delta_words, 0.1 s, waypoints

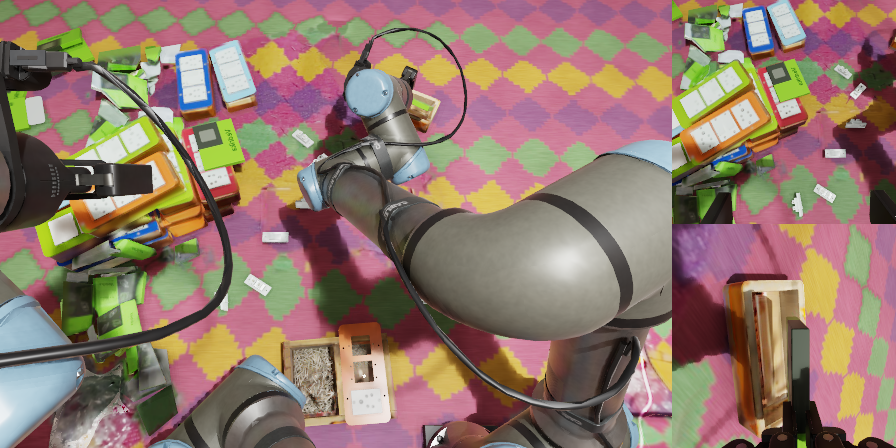R 155 749 624, 33 73 60, 38 -68 63, 9. L -252 383 213, -2 87 50, 100 2 1, 87. Camera 874, 0 92 39, 100 0 0

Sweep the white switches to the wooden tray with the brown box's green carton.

R right 19 up 23 near 33 tipnear 25 cw 7 tipleft 17 close 9 L right 0
